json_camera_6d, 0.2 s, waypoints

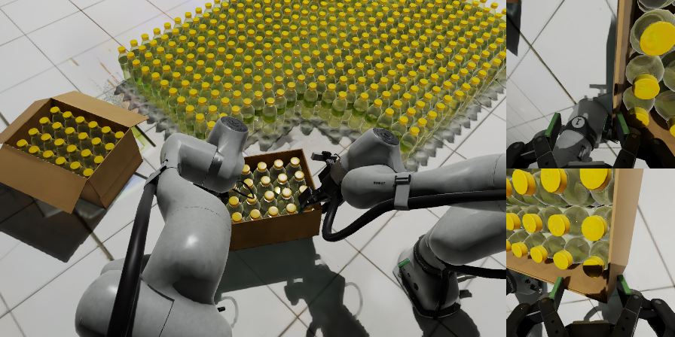R 172 124 1145, -42 59 69, 88 7 48, 80. L -168 133 1100, -37 69 62, 91 12 41, 80. Camera 1191, 2 -57 -82
{"right": {"position": [0.172, 0.124, 1.145], "rotation": [-0.235, -0.804, 0.546, 0.876, 0.068, 0.477], "gripper": 0.080}, "left": {"position": [-0.168, 0.133, 1.100], "rotation": [-0.208, -0.712, 0.671, 0.905, 0.120, 0.408], "gripper": 0.080}}

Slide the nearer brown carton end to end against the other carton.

{"right": {"position": [0.146, 0.124, 1.138], "rotation": [-0.184, -0.814, 0.551, 0.878, 0.116, 0.465], "gripper": 0.080}, "left": {"position": [-0.206, 0.136, 1.107], "rotation": [-0.184, -0.705, 0.685, 0.893, 0.171, 0.416], "gripper": 0.080}}
